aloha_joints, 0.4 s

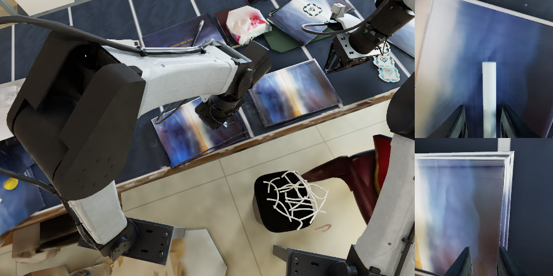R joints -3 145 133 -81 -18 -31, 480 -201 54, -3 30 -95, 47 -84 -28, 22. L joints -32 114 73 -49 -16 -85, 324 77 22, 16 23 -96, 79 -61 -1, 29. Camera 58 1 562, 34 15 -93, 17 -98 -9
[-0.567, 1.985, 1.282, -0.854, -0.279, -1.481, 0.30, -0.044, 2.534, 2.324, -1.408, -0.308, -0.549, 0.22]

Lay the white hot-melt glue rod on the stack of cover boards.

[-0.572, 1.998, 1.281, -0.837, -0.274, -1.486, 0.16, -0.044, 2.534, 2.324, -1.408, -0.308, -0.549, 0.22]
